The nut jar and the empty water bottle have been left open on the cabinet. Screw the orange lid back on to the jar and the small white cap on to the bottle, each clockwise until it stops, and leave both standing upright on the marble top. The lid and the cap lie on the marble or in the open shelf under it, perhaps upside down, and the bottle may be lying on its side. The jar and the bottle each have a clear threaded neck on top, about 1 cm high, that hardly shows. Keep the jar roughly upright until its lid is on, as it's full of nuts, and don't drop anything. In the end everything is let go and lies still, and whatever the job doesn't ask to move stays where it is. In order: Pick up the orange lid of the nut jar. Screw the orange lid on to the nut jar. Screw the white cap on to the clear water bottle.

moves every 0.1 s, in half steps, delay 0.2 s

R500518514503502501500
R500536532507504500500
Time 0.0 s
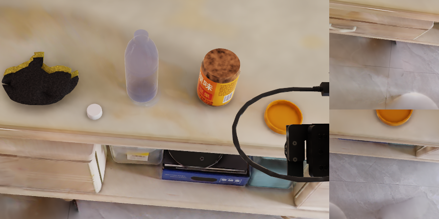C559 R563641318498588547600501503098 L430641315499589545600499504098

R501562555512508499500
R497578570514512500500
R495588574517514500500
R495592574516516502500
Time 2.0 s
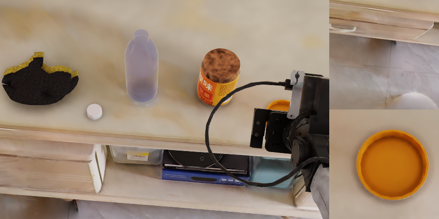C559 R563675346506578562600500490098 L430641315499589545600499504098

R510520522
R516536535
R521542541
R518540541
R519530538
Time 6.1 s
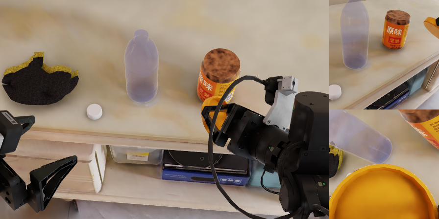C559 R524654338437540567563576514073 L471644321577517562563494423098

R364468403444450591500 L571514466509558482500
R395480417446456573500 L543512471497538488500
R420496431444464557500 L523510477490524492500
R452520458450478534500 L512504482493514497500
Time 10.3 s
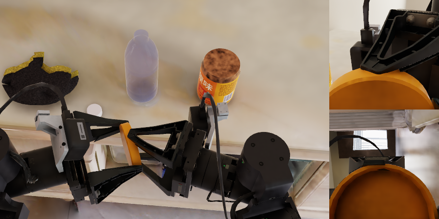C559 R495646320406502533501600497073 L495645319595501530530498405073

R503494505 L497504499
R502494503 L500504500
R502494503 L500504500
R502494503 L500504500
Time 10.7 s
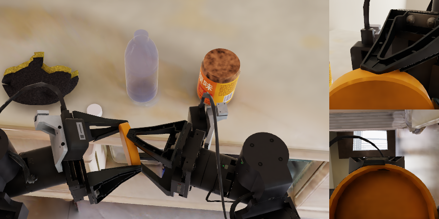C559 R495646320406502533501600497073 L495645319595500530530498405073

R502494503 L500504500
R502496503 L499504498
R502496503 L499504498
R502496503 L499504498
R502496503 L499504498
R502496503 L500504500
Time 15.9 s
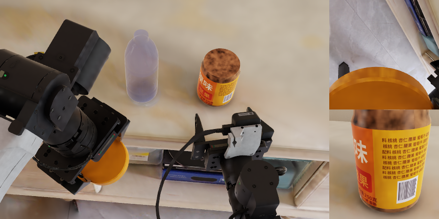C559 R535679357483506598599500517097 L484650316523596514557475578073

R498490576
R502490559
R502490549
R505488533
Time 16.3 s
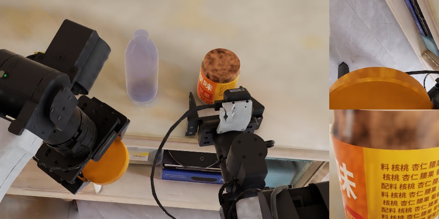C559 R533680369483504598599500517097 L484650317523596514557475578073

R507488522
R508488516
R508488516
R508488516
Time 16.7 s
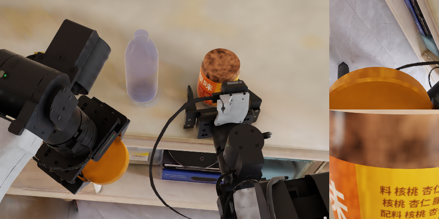C559 R532680371483504598599500517097 L484650317523596514557475578073

R508488516
R508490512503500501460
R504496507501498502460
R501500502500498500460
R499500503500498500460
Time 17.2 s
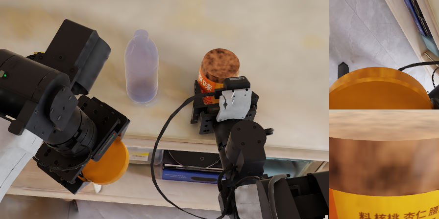C559 R533678373483503599599500517073 L484650317523596514557475578073

R501498502500500500460
R500500500500500500460
hold
hold
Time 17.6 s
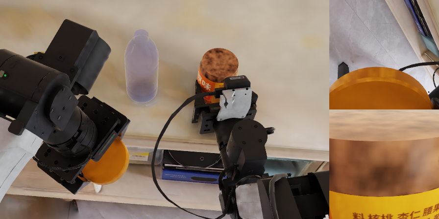C559 R533678373482503598598500518074 L484650317523596514557475578073

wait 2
R502482499
R501466497
R493438483501494497490
R486412468502486496490
R461410439506462491490
R439408413513440487490
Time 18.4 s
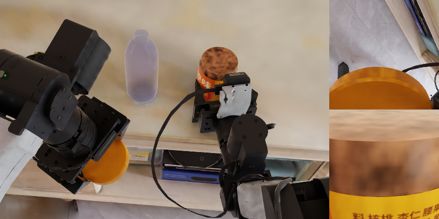C559 R533678372481511597598500519074 L484650317523596514557475578073

R420418397516424484490
R409428390516414482490
R401442386516410482490
R399450383518408483490
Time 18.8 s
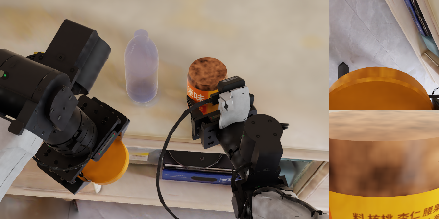C559 R525674360453519586588496548074 L484650317523596514557475578073

R397456381519406485490
R398458378519406489490
R394456383524404493490
R391466386522404497490
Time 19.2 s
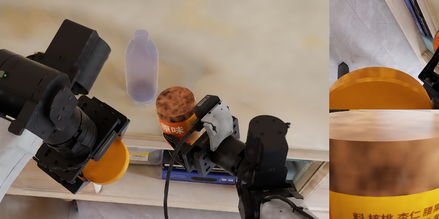C559 R512677344424528558559495580074 L484650317523596514557475578073

R392474394523408501490
R399472409526412506490
R420468429527428511490
R435464440526440514490
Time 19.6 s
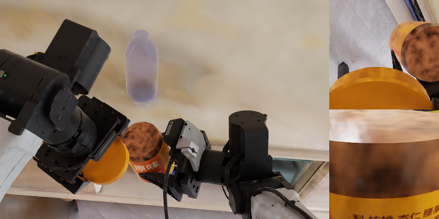C559 R497681328408533520521499598074 L484650317523596514557475578073

R456456460525458515490
R470452474523470516490
R479452483517480515490
R483456485512484514490
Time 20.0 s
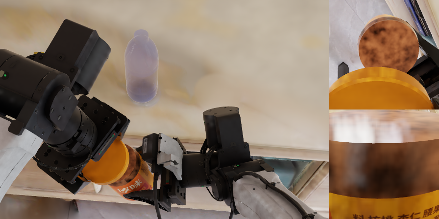C559 R492682323406533504502493600074 L484650317523596514557475578073

R483458485509484513490
R483458485509484513490
R485464486508486512490
R491476487504492509490
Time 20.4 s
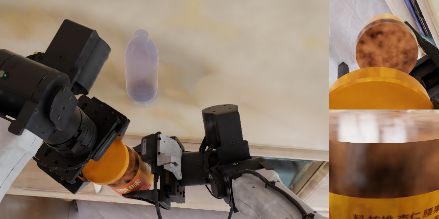C559 R490679323405530502499489599074 L484650317523596514557475578073

R496484491502496506490
R498490494
R499494496
R501496497
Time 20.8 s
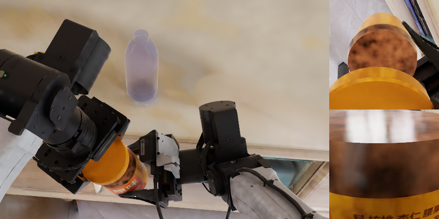C559 R489677321404526498495487599074 L484650317523596514557475578073

R502496499
R503498498
hold
hold
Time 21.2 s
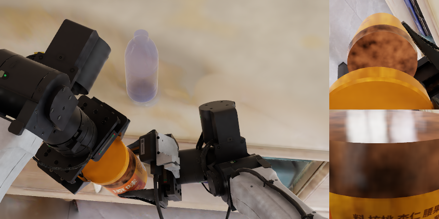C559 R489676321403526498495488599074 L484650317523596514557475578073

R502504499
R502506499
R502506499
R502506499
hold
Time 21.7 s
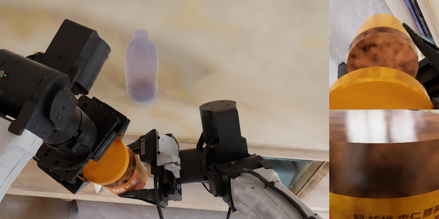C559 R489676321403526498495487599074 L484650317523596514557475578073

hold
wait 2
L501510504
L501520509498502501500
L501532509
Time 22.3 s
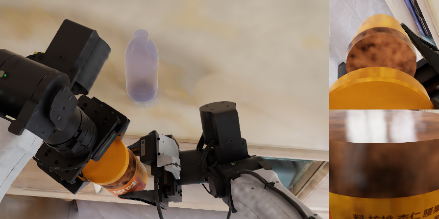C559 R489676321403526498495488599074 L484650317524596515557474578073

L499544506491502504500
L499552503489500505500
L499552503491500504500
L502552499491500504500
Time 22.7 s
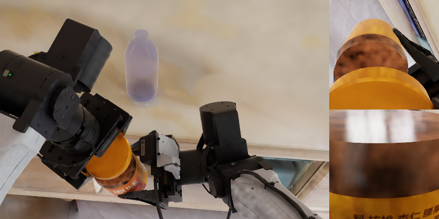C559 R489676321404526499495488599074 L485653320524596516557473577073

L502550496491500504500
L503548493492500503500
L503546491492500503500
L502538489492500503500
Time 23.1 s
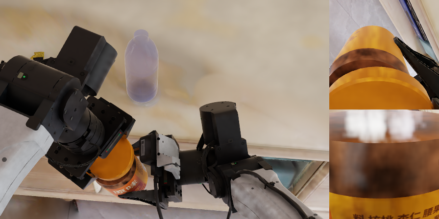C559 R489676321404526499495488599074 L486659322524596515558474577073

R498492497 L504532488494500502500
R498486494499494506490 L503524491
R496486491499492506490 L503520491
R494486492499492506490 L503512491
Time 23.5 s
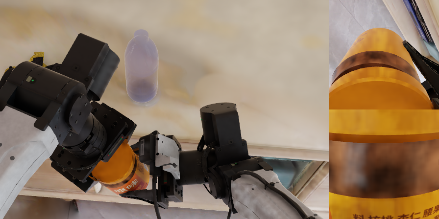C559 R490678322404529502498488599074 L486662321522597513558476578073

R493486493502494506490 L503512491
R494486495503494505490 L503512491
R494488495503494505490 L504512492
R493488497502496503490 L503514493
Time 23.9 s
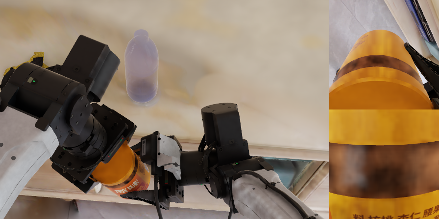C559 R490678322404528500497489599074 L486662321524596513557475578073

R494490499 L501514494
R494490499 L501514494
R494490499 L501514494
R494490499 L499514496
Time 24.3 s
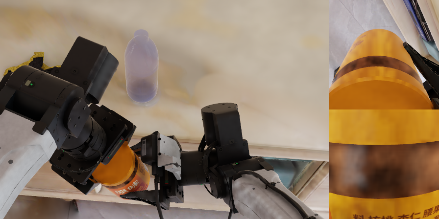C559 R490678321404528500497489599074 L486662321524596513557475578073

R494492499 L501514494
R494492499 L502514496
R494492499 L502514496
R496492498 L501514497
R497492499 L502514496
R497492499 L502514496
R497492499 L502514496495502503500
R497494499 L502516496495502503500
R499494498 L502516496495502503500
R499496498 L502516496494502502500
R499496498 L502516496494502502500
L502518496494502502500
L502518496495502503500
L502518496493502504500
L502518496493502504500
L503518498494502502500
L503518498494502502500
L505518497494502502500
L503518498495502503500
L501516497500528507506
L501514497507552510500
L502514499515582514500
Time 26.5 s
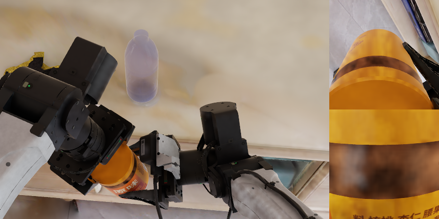C559 R490677321404528500496488599074 L486662321524596514558474577073

L503514501520602518500
L504514499520598518500
R503498501 L506514501516588516500
R504498502 L504514499509560513500
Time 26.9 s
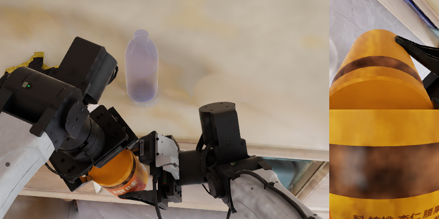C559 R489677321404527499496488599074 L486661321524596514584472547073

R504498502 L504514499504538509500
R504498502 L504514499500522507500
L503514501497516507500
R504498502 L503516501496512505500
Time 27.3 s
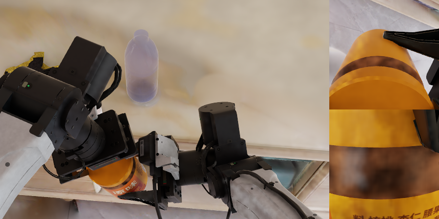C559 R489677321404527499495488599074 L486661321525596514592472527073

L504514499496510505500
L503516501495508506500
L503516501495508506500
L503514501496508505500
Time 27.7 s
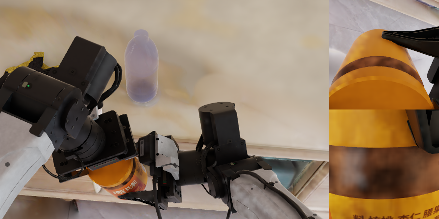C559 R489677321404527499495488599074 L486661321525596514593472525073

L503514501496508505500
L503516501495506506500
L503516501495506506500
L503514501495506506500
L500514500501532509500
L496512501509558513500
L497514499515586519500
L499514498519602521500
L499514498519596521500
L497514499516584520500
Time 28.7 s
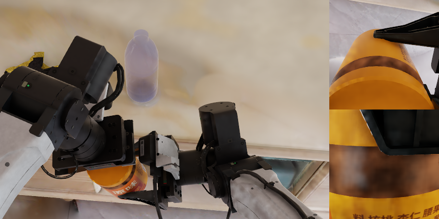C559 R489677321404527499495488599074 L486661320526596514597475493073

L496518501508556516500
R499508503 L495522503503532512500
R499508503 L495522503500518510500
R501508504 L494522502497510509500
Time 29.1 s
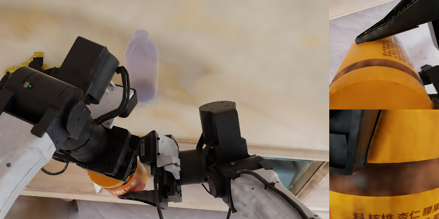C559 R489676321403526498494488599074 L487661320526596514590481460073

R502508503 L494522502497506509500
R501508504 L494522502496504508500
R499508503 L492522503494502509500
R501508502 L492522503494502509500
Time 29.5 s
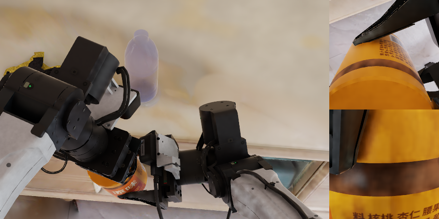C559 R489676321403526498494488599074 L487661320526596514589482457073

R501508502 L494520502496502508500
R502508503 L494520502496502508500
R501508502 L494522502496502508500
R501508502 L493520500494502509500
R500506500 L493520500494500509500
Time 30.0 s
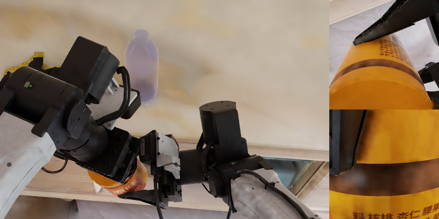C559 R489676321404526499495487599074 L487661320526596514588482457073

R500506500 L493520500494500509500
R500506500 L493520500494500509500
R500506500 L493518500495500506500
R500506500 L493518500495500506500
R500506500 L492518498493500507500
R500506500 L493518497493500507500
R500504500 L494518499495500506500
R499504498 L494518499495500506500
R499504498 L493518497493500507500
R499504498 L493518497493500507500
R501504497 L493518497495500506500
R501504497 L493518497495500506500
R499504498 L493518497493500507500
R499504498 L493518497493500507500
R499504498 L493518497495500506500
L493518497495500506500
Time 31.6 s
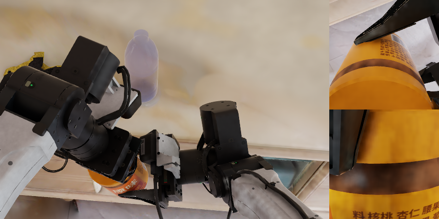C559 R489676321404527499496487599074 L487662321526596514588482456073

L493518497495500506500
L493518497495500506500
L493518497495500506500
L493516497495500506500
L493516497495500506500
L493516497495500506500
L495514496501526512500
L494512495507552514500
L498510494518582519500
L503510493522602521500
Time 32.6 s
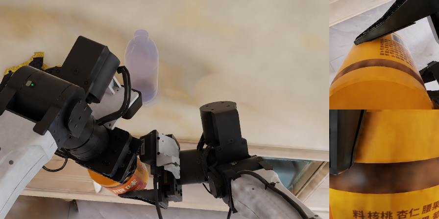C559 R489676321404527500496488599074 L487662321526596513584484449073

L506510491526614524500
L509510492527618523500
R501496497 L508508490527622523500
R499496496 L508508490530626523500
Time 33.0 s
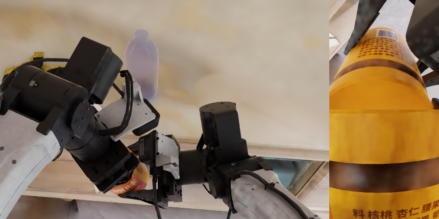C559 R489677322404528501497487599074 L487662320524596513551499414073

R499496496 L506508491530628523500
R501494497 L503508491529628521500
R501494497 L503506491527612518500
R501494497 L504506492522594514500
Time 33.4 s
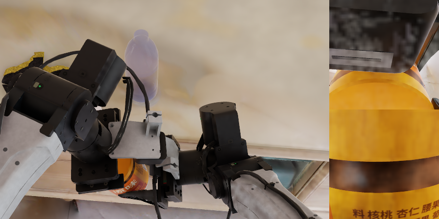C559 R489677322404528500497488599074 L488663319523597512493514401073

R499492498 L503504493514562510500
R499492498 L504502495509536506500
R499492498 L504502495505522504500
R499492498504496502490 L504502495502514503500
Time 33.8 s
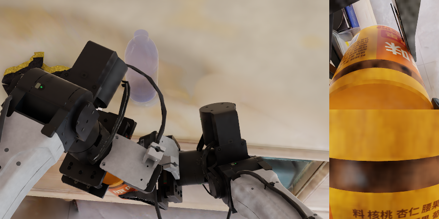C559 R489677321404528500497489599074 L487663319523597512460520411073

R499492498504496502490 L504502495501510502500
R499492498504496502490 L504502495501508502500
R498492501504498502490 L503502498501508502500
R498492501504498502490 L503502498
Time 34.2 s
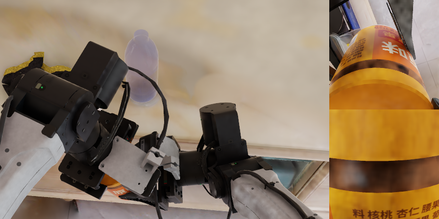C559 R490678321404528500497490599074 L488663319523597512456521413073

R498492501
R498492501 L503502498
R498492501 L503502498
R498492501 L503502498
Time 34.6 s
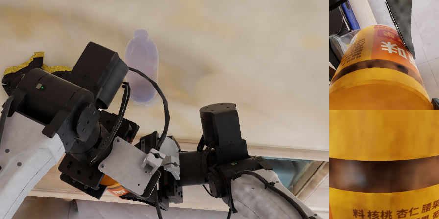C559 R490677321404528500496489599074 L487663319523597512455521413073

R498492501 L503502498
R498492501 L503502498
R497492499 L503502498
R499494498 L502502496
R499494498 L502504496
R499494498 L502504496
R499494498 L497502495505528504500
R499496498 L491500494511554509500
R498496497 L492500491514566510500
R499498496 L492502491515572512500
R500500493 L492502488511562509500
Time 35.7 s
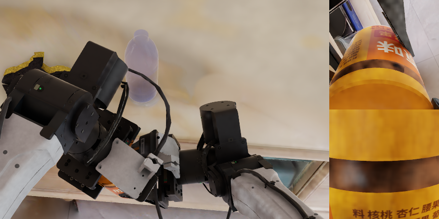C559 R489677322404528500497488599074 L487663320523596513446524419073

R499500491 L495504486508552509500
R500500490 L494504487506540508500
R499500488 L494504487504530507500
R500500490 L495504486502526506500
